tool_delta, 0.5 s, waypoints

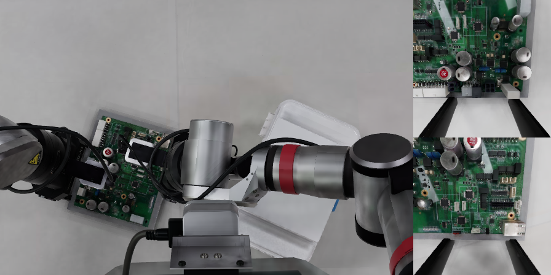R -52 1161 119, -23 97 7, 29 0 96, 86. L -244 1158 118, 25 97 -7, -28 1 -96, 87. Camera 1175, 0 99 15, 100 0 0

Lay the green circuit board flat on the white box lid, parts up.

R526496473502508500501 L529500478499503501499
